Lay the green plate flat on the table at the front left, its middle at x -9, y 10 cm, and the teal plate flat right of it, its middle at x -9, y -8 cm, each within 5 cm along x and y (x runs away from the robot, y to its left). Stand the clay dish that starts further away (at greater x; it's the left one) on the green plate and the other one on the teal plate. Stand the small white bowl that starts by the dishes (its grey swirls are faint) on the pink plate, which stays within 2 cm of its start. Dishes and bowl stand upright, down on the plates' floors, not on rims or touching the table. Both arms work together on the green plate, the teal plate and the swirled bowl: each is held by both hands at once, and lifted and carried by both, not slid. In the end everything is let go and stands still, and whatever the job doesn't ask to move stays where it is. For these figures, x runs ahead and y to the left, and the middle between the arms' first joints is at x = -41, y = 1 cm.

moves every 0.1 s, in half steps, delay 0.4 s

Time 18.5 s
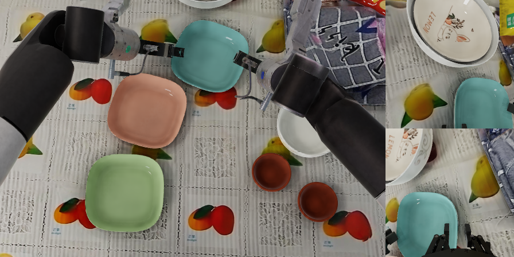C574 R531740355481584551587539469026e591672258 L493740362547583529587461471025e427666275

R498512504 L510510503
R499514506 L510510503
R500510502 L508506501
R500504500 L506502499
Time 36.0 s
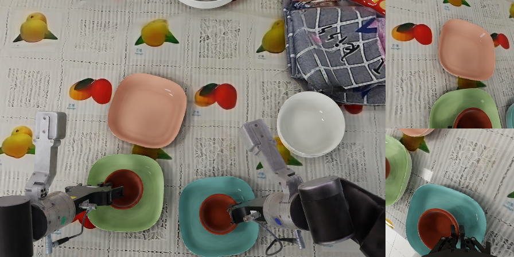C574 R523742282459590514587534535006e615669230 L464740293535586538594467488006e377661229

R500510496 L504510496
R500506496498498500514 L502506496500500498514
R498504498498498500511 L502502498500500498511
R498502500500500500508 L500504498498500500508
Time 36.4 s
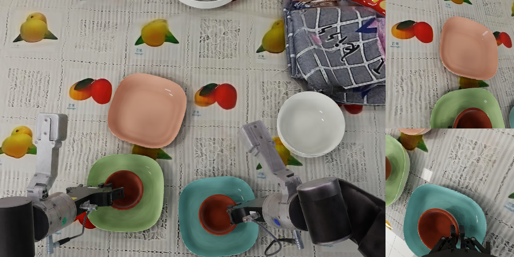C574 R523743282459590514587534535006e615670230 L464742293535586538594467488006e377662229

hold
hold
hold
hold
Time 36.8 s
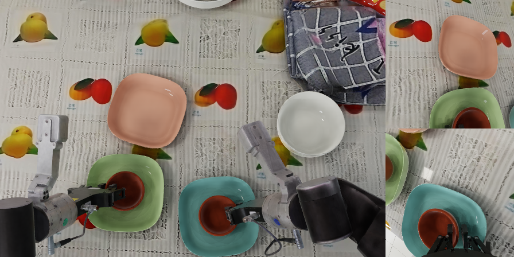C574 R522744282459590513587534536015e614670230 L465743293536585538593466487016e377662229

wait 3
R508482503 L498474502
R515462504 L495448507
R526454513504506498510 L518446520506500501510
R532458514506510497510 L543462525506500503510
R538464514506512497507 L567474522506502499506
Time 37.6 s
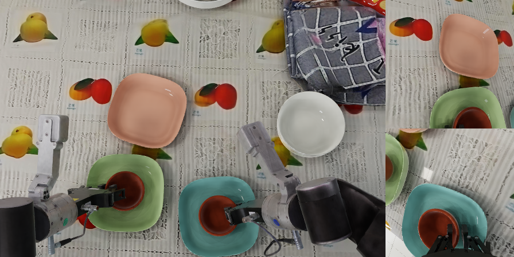C574 R522744282459590512587534535016e615669230 L465743293536586537593466488016e378662229

R544468515505514495500 L569480524506502499500
R546474515507514495500 L567490522504502502500
R548476515508516497500 L571492522506502501500
R550482512506516497500 L569492522506502501500e558552533
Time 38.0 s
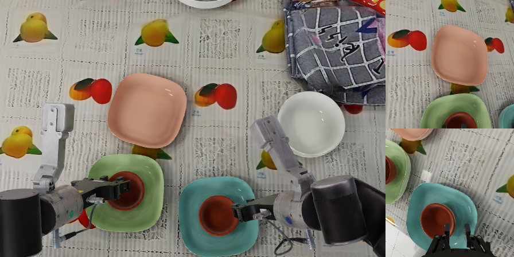C574 R527736283461591516589533532024e618664228 L469735296534586539594468488025e380664232

R550484512505516495500 L569492520504502502500e560548533
R548486515505516495500 L569492520504502502500
R548488517507516495500 L569490522506502501500
R547492521507518495500 L569492522506502503500
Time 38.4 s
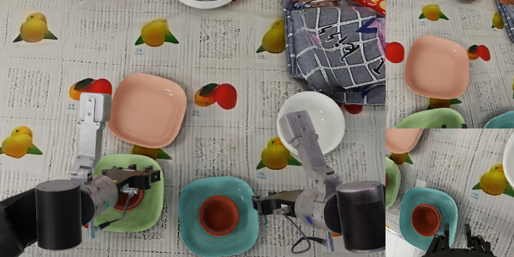C574 R536731286465591524593529523025e622658223 L482733300533585541595471485025e389674241

R547494521505518495500 L567492520506500503500
R547496523506518497500 L569490520506500501500
R547498527507518495500 L567492522506502501500
R546500529507518495500 L567492522506502501500
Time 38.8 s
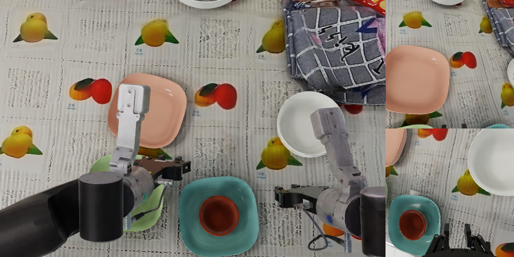C574 R546728289472590532596525513025e625651218 L495732305531584544595474483025e402682248

R544500529505518495500 L565492523504502504500
R544500533505516495500 L567492520504502504500e563492539
R540498536508516497500 L567492522506502503500e563488537
R539498538508516497500 L565490523506500503500
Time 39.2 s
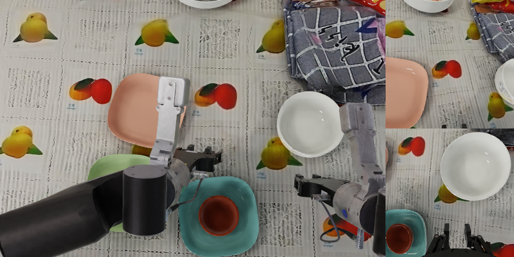C574 R555728294479589540597522502025e626648215 L509731309530583547595476482025e415685254

R538500536505516495500 L565490523506500501500
R521498524504510498500 L542494511
R517496522504508500500 L535496510
R521496526504508500500 L538496514502500502500e537480522
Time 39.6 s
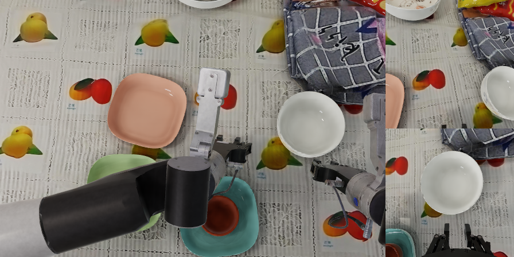C574 R564728301486588546598520491025e626647215 L522730313528582550596480480025e427685261

R521496528504508498500 L542492515e537476524
R512496519e496516500 L523494511
R508496515502504500500e498514500 L519496508502500500500
R509504511 L521498506
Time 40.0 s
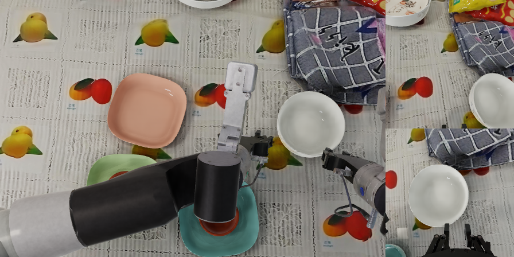C574 R569728306492587549597518484025e626649216 L531729316527582551596481480025e437684264

R510502513502504500500 L521496506502500500500e518480516
R507498511 L517498506e512476519
R507498509 L513496511
R507498509502502500500 L515496506502500502500
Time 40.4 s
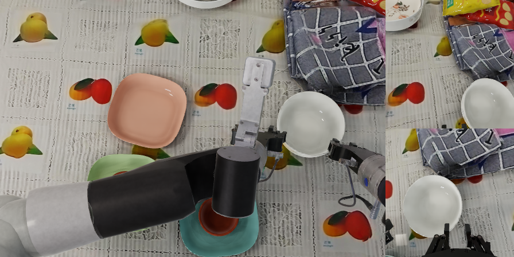C574 R572728309494586551597517481025e625650216 L536728318526581552596482479025e442681267

R505496511 L515498504
R505496511502504500500 L515498504e510482513
R505496509 L509498505e502478516
R501498506 L503494506
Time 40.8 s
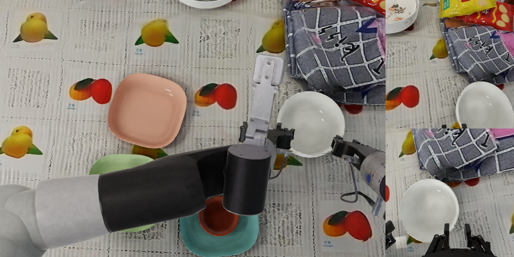C574 R573728311496586551596517479025e625651216 L539728319526581553596483479025e445677269

R500498504
R500498504
R500498504
R500496504
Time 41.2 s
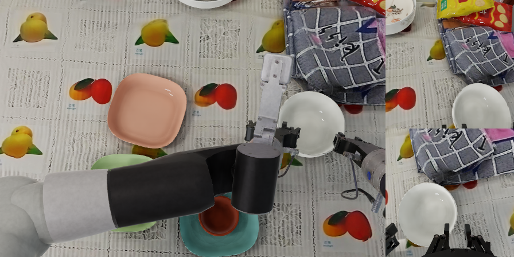C574 R574728312497585552596517478025e625652217 L541728319525581553596483479025e447675271

R500496504
hold
hold
hold
hold
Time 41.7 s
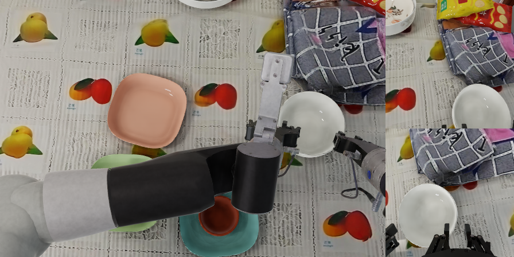C574 R574728312497585552596517478025e625652217 L541728320526581553596483479025e447675271

R499518510 L505518509
R500530518 L510530519
R498534516 L510532519
R497520510 L507518509
R497518508 L505516505
R499518510 L507518507e507490505
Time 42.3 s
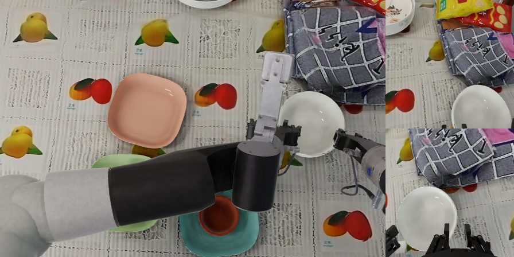C574 R574729314497585553596517478025e624653218 L542730321526581553596483479025e448675271

R499518506 L505518507e507488507
R499514506 L503510512
R499514506 L505510507
R499514506 L505510505
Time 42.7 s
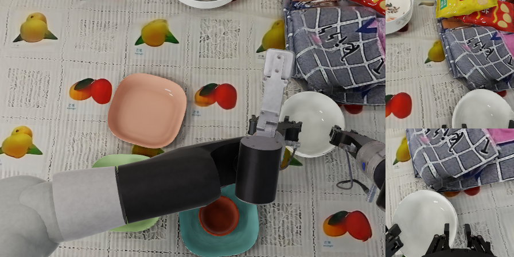C574 R574734317497585553596518478025e623657220 L544734323526581553596483479025e450675271

R498512504 L505510507
R498512504 L505512505
R500508502 L504508502
L502504498
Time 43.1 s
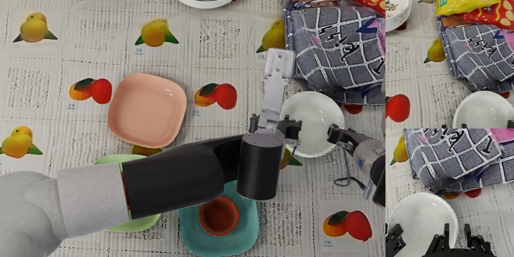C574 R574736319497585553596518478025e622659221 L544736325526581553596483479025e451673272

hold
hold
R500502500500500500475 L502502498500502500475
R500500500500500500475 L502502498500502500475
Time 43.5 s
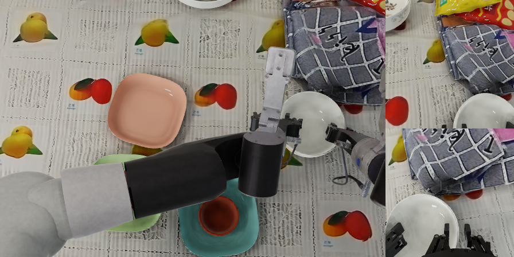C574 R574738319497585552596518478025e621660222 L545738326526581553596483479025e452673271

R500500500500500500486 L500500500500500500486
hold
hold
hold
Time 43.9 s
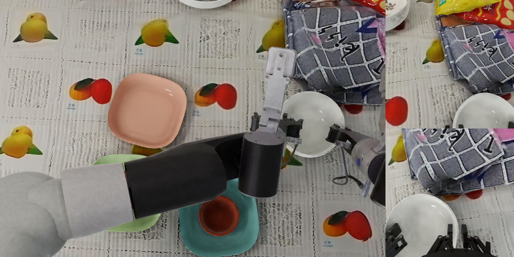C574 R574738319497585552596518478010e621660222 L545738326526581553596483479010e452673271

R500492500 L498494500
R500486500 L500486500
R498466502 L498468502
R496452504 L494452503
R489440507 L487442506
R483436508 L481438506
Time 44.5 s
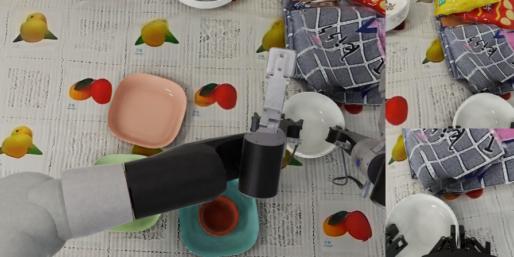C574 R574738319497585552596518478006e622660222 L545737326526581553596483479005e452673272

R489456509 L489460507
R497482508 L497484506
R500496502
R500496502
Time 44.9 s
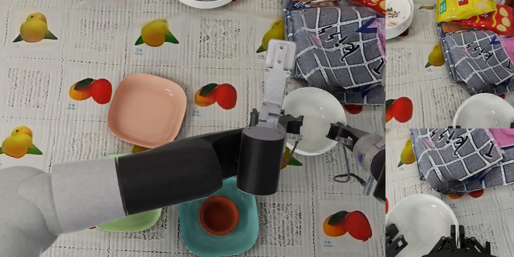C574 R572729319496586551596517477005e622658222 L543728326526581553596483479005e450671273

R500496502
R500496502
R500496502
R502496502
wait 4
R472496505 L470496503
R445490508 L442492507
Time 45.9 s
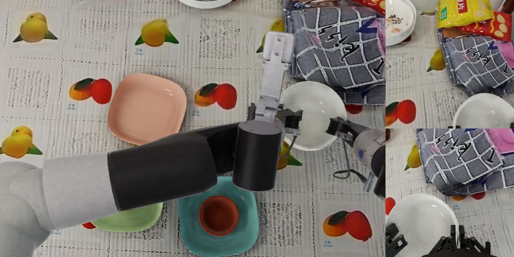C574 R571725319497585552596518478005e622658223 L542725327526581553596483479005e447670274

R429492510 L428496508
R427498511 L426500509
R425500511 L425502509
R425500511 L425502509
R427500511500498498496 L426504509
R426502509 L426504507
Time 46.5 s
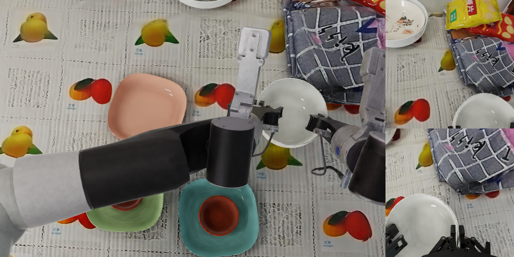C574 R560724321497585552596518477005e618664228 L532723328527580553596483479005e438669274

R426500509 L426504507500500500496
R426500509e456512553 L426504507
R427500511e454504556 L426504509
R427498511 L426502509
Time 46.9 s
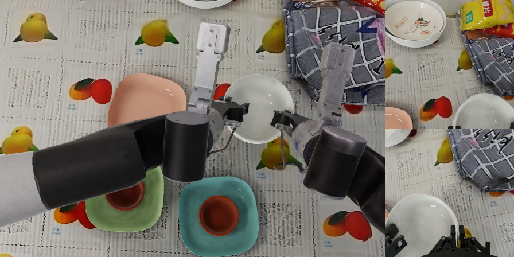C574 R546724322497585552596517478005e610671237 L517723330527580553596482479005e424669273

R427500511 L425502509502500498496
R427500511e460454573 L426502509
R427498511502498496496e456446576 L426502509
R429492514503498494496 L429500510
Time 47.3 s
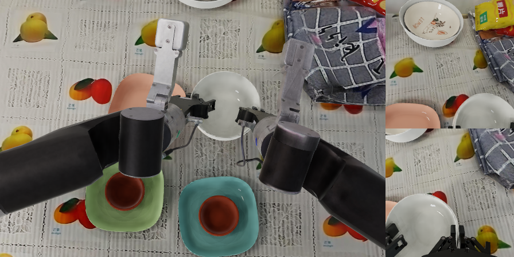C574 R531724324497585552596517477005e601674247 L502724331527580553596482478005e411666268

R427498511 L426504509
R427504511 L426508507
R430512508 L430516506
R440518507e445484531 L440522505e472502467
